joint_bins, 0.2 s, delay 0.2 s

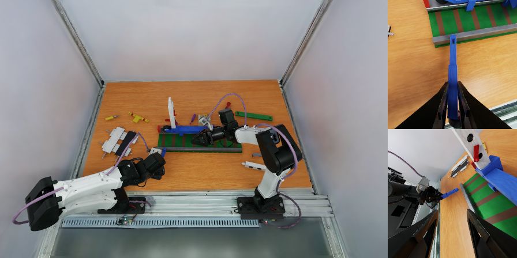R joints 24 101 48 7 -64 5, 273 -14 115, -10 95 -31, 68 -16 -71, 50. L joints -57 53 24 -34 -20 -39, 161 158 63, 50 -18 -84, -25 -97 6, 16. Camera -173 -9 944, 52 0 -85, 0 -100 0

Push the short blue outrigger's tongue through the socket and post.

128 128 128 128 128 128 139 127 157 143 136 119 122 0
